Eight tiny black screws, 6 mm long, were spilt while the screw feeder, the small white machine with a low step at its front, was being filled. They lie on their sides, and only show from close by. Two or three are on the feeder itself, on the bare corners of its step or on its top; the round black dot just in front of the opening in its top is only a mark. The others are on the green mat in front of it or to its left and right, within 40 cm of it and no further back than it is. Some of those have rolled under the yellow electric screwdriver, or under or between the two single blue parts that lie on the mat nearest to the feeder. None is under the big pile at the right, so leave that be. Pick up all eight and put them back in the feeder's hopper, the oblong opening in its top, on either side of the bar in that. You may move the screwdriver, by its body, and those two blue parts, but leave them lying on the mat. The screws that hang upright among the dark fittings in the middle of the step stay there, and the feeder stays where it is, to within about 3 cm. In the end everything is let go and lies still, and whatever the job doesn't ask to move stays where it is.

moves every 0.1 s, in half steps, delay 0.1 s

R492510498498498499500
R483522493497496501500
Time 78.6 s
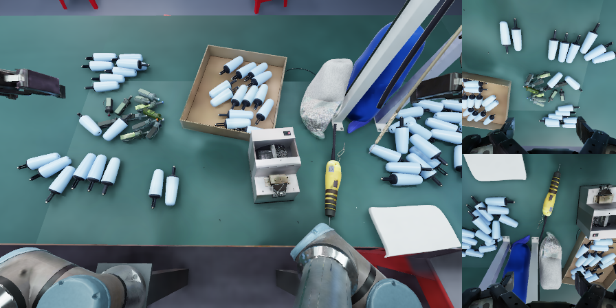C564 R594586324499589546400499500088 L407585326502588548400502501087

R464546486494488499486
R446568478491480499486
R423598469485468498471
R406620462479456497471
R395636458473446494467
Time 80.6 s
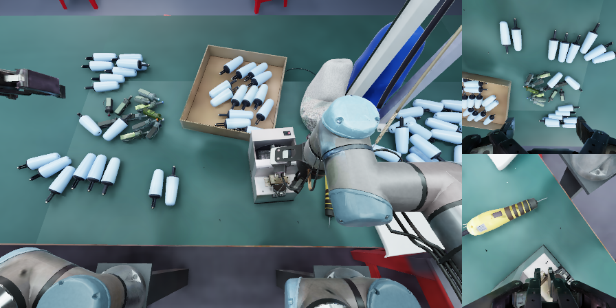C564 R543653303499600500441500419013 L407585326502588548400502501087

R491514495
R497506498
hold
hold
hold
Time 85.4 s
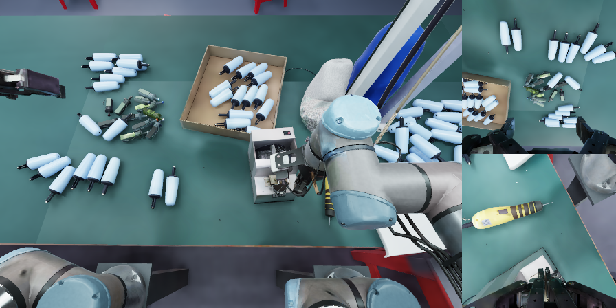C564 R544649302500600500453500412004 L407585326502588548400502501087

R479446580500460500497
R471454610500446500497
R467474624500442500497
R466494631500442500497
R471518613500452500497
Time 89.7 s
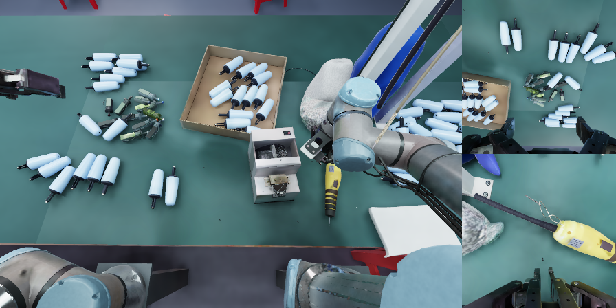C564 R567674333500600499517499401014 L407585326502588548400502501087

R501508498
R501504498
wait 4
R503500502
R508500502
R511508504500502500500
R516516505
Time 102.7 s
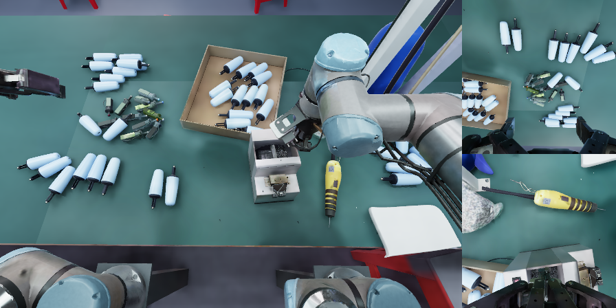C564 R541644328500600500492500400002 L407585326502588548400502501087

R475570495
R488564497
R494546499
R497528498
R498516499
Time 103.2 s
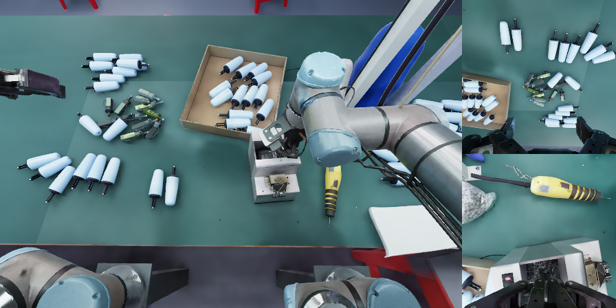C564 R538653327500600499491499400001 L407585326502588548400502501087

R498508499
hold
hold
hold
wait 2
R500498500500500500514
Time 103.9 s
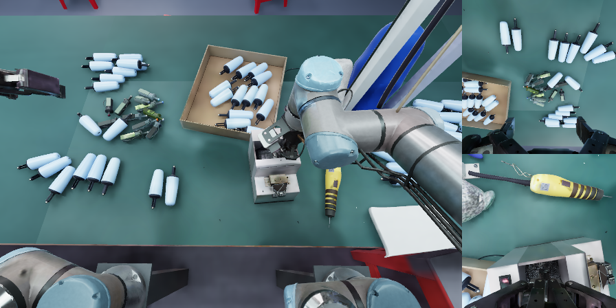C564 R538654327500600499491499400001 L407585326502588548400502501087

R500496500500500500506
R500484500500500500506
R500472500500500500506
R501448498502504501500
R502430497503506499500
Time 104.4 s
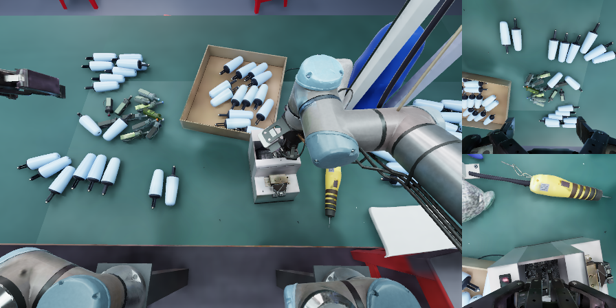C564 R538653327500600499491499400008 L407585326502588548400502501087

R507428472503514499506
R514432448500520500506
R524450407500530500506
R533468376500542500506
R537498353500552500500
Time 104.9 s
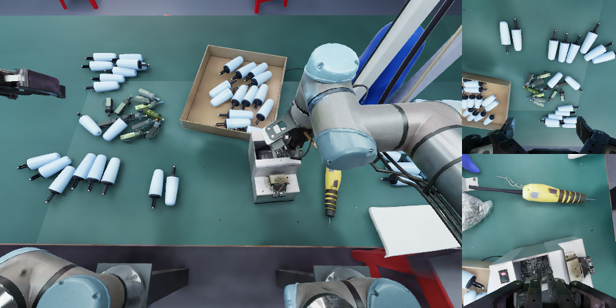C564 R539643320500600500482500402013 L407585326502588548400502501087

R540522340500560500500
R540552343500566500500
R537576348500570500500
R533604367500570500500
R529626383500568500500
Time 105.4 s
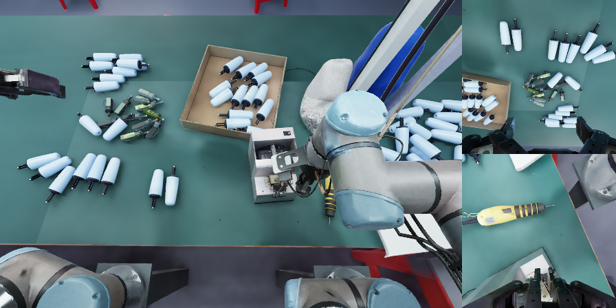C564 R545649297500600500451500413013 L407585326502588548400502501087

R522636411500562500500
R516640433500554500500
R510628455500544500500
R506614469500534500500
R504590481500526500500
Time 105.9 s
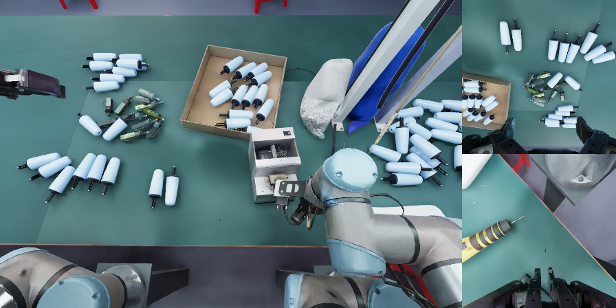C564 R548669285500600500428500430013 L407585326502588548400502501087

R503570488500518500500
R501546494500512500500
R502528497500506500500
R501514498
R500506500
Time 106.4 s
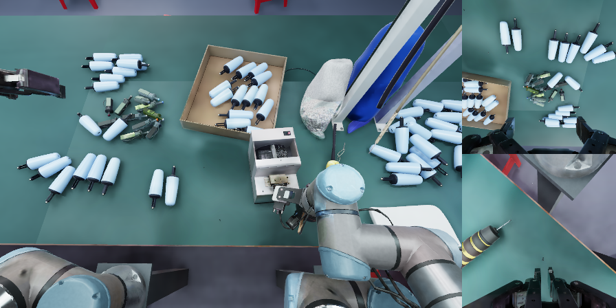C564 R548677284500600500424500436013 L407585326502588548400502501087

hold
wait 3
R504508498500502500500
R506518494500504500500
R511528488
R514536485500506500500
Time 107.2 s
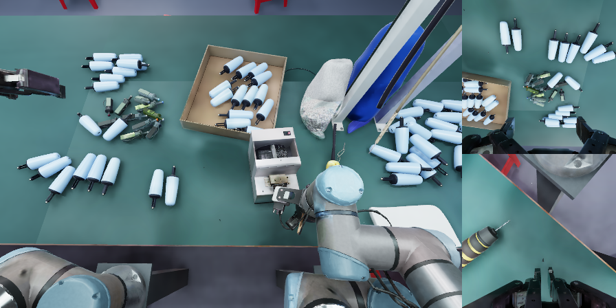C564 R549678284500600500423500436013 L407585326502588548400502501087

R514540485502506501500
R512542486502506501500
R509534489500506500500
R506528494500506500500
R502518497
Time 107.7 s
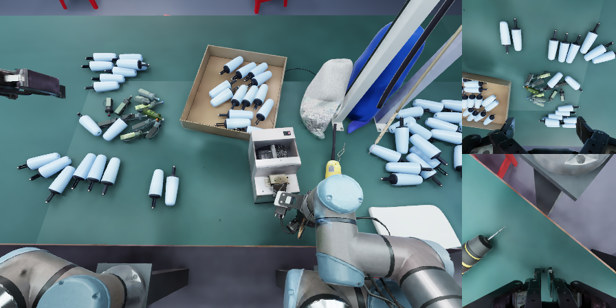C564 R551685282500600500421500439013 L407585326502588548400502501087

R501510498500502500500
R501506498500498500500
hold
hold
R502500501500494500500
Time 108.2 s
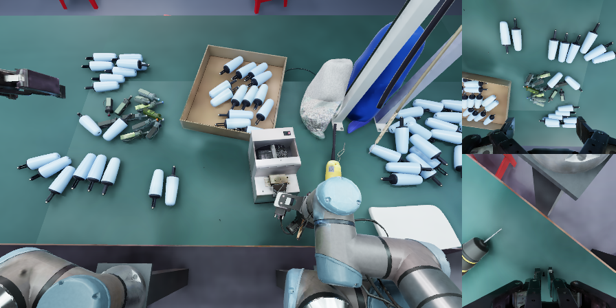C564 R551686281500600500421500439013 L407585326502588548400502501087

R502500501500494500487
R500500500500494500487
R500500500500494500487
hold
R500486500
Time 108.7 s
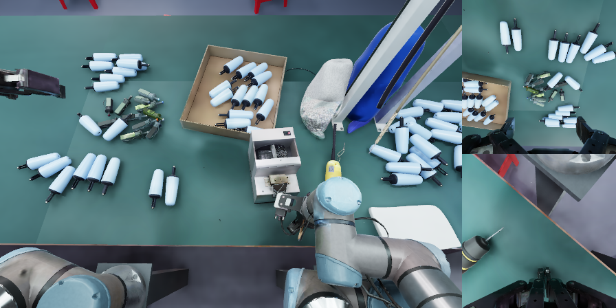C564 R551686281500600500423500436002 L407585326502588548400502501087

R499472502
R499446502500506500500
R500424504500512500500
R500424504500512500498
R498430503500512500498
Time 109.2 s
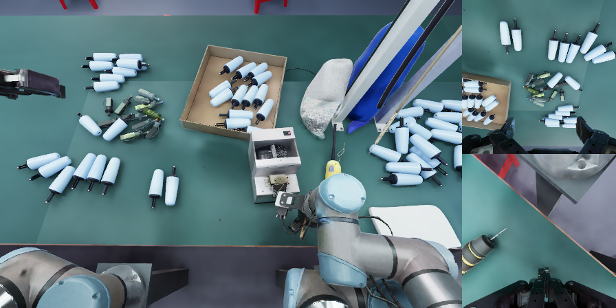C564 R551680282500600500422500438002 L407585326502588548400502501087

R499450502500508500498
R499468502
R500482500
R500490500
R500494500
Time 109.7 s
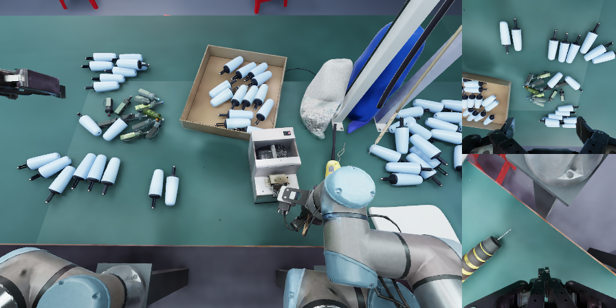C564 R551674282500600500420500440002 L407585326502588548400502501087

R499496502
hold
hold
hold
hold
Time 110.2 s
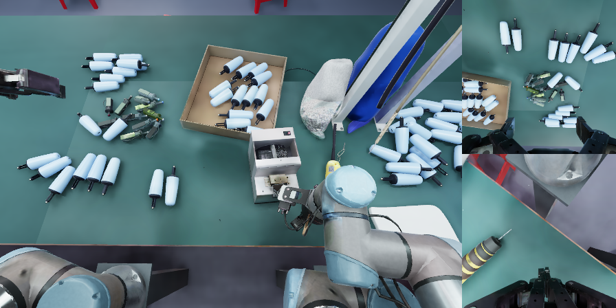C564 R551673282500600500419500441002 L407585326502588548400502501087

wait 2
R498488499
R500472500500504500498
R499438506500510500498
R496408514500518500498
R486382548500528500498
R478364577500538500498
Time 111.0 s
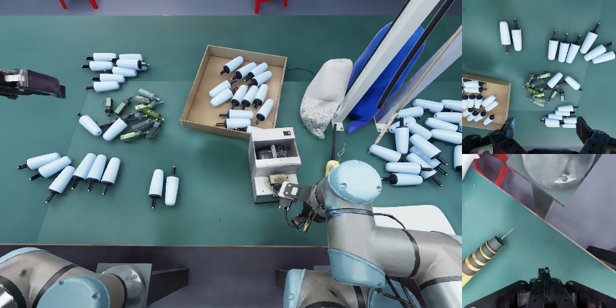C564 R550666283500600500417500445002 L407585326502588548400502501087

R467368613500548500498
R461374639500554500498
R453394660500556500498
R450410674500558500498
R450438674500552500498
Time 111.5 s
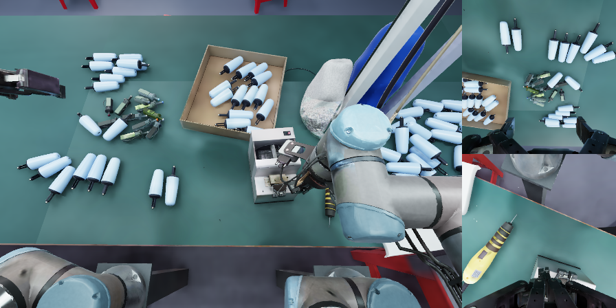C564 R545647302500600500405500468002 L407585326502588548400502501087

R452460671500546500498
R459494643500538500498
R467522617500530500498
R477552579500520500498
R485574549502512501498
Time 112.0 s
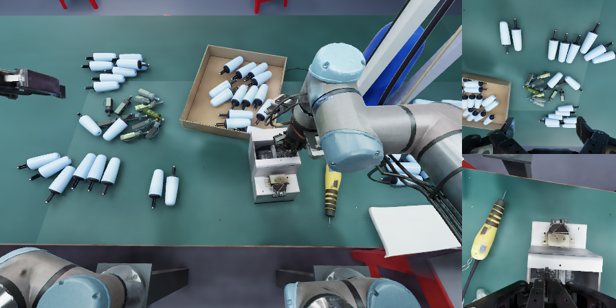C564 R539644324500600500401500489002 L407585326502588548400502501087

R494574527502506501498
R497568512
R500550504
R500532500
R500518500
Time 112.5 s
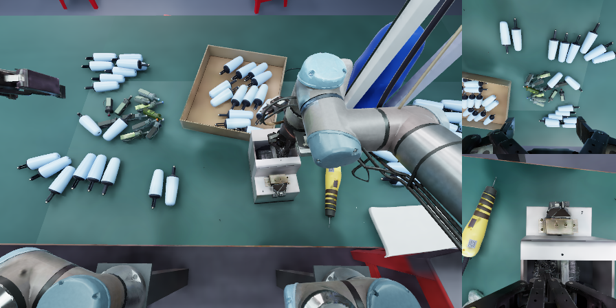C564 R538654328499600500400499491002 L407585326502588548400502501087

R501508498
R501504498
hold
hold
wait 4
R500498500500500500514
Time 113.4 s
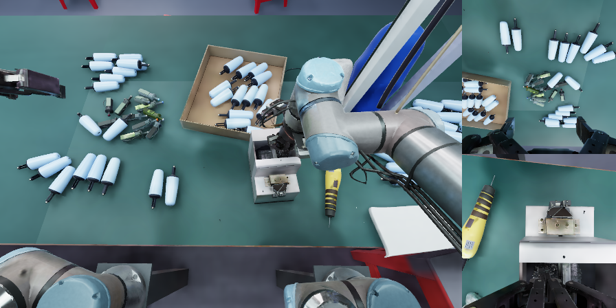C564 R538655327499600500400499491002 L407585326502588548400502501087

R500496500500500500505
R500484500500500500505
R500472500500500500505
R501450503
R502434501500502500500
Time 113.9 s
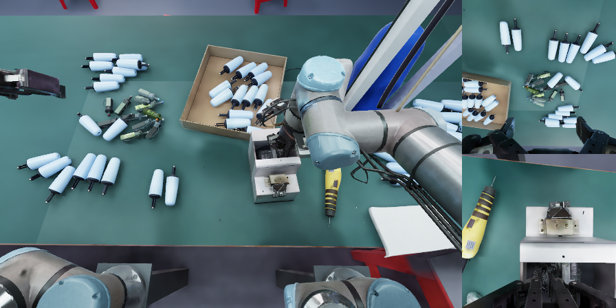C564 R538653327499600500400499492007 L407585326502588548400502501087

R523434497500506500511
R544440491500508500511
R585460480500514500528
R620476473500520500528
R652502466500526500540
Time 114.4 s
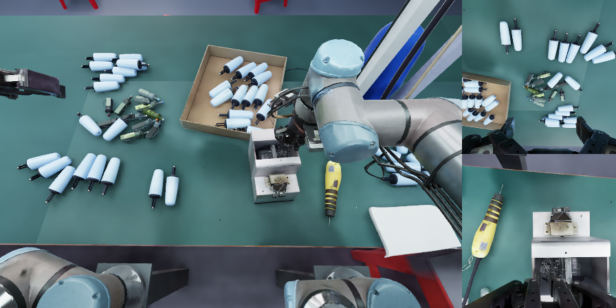C564 R545644326499600500400499496018 L407585326502588548400502501087

R672526459498532499537
R677552457498534499540
R676574456500536500537
R653592464500534500525
R632606468500530500517
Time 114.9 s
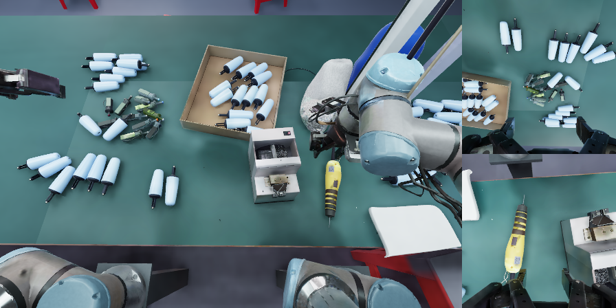C564 R571650321500600500401500513065 L407585326502588548400502501087

R597606476500524500507
R568602482500518500500
R542586487500514500500
R525570493500510500500
R514546496
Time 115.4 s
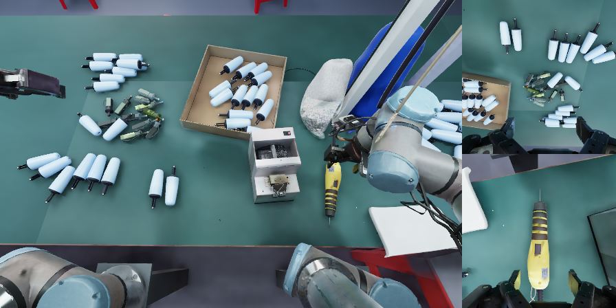C564 R582664318500600500403500523072 L407585326502588548400502501087

R505530499
R503516499
R501508498
R500504500
hold
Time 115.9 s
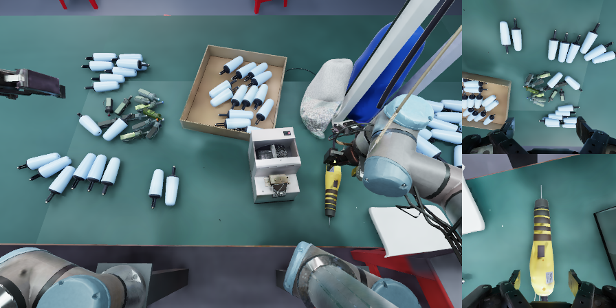C564 R584668317500600500403500525072 L407585326502588548400502501087

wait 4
R499510497
R499518495
R498532492
R498540487500498500500
R497548485
R497552482
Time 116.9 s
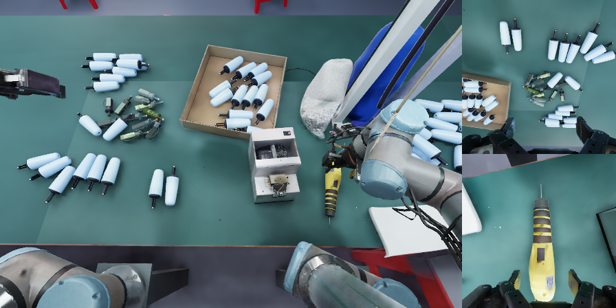C564 R583672316500600500403500525072 L407585326502588548400502501087

R497554482
R497554485
R499550490
R500544493
R500534496
